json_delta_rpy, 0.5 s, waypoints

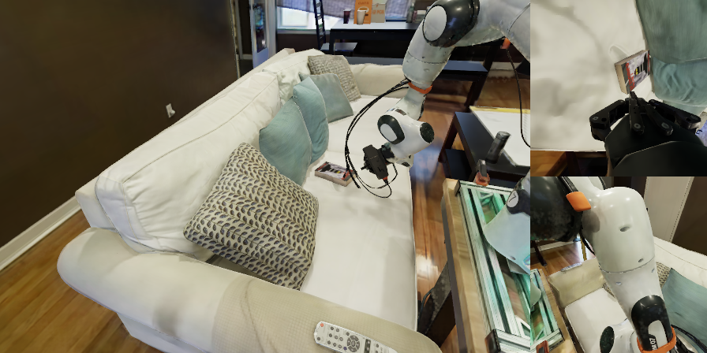R 362 -509 261, 51 -39 -76, 61 -46 64, 0. Camera 336 594 961, 34 -74 -58, -92 -39 -4

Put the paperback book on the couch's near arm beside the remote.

{"arm": {"position": {"x": 12.6, "y": -10.0, "z": -79.0}, "rotation": {"roll": -0.5, "pitch": 0.9, "yaw": 8.1}}}
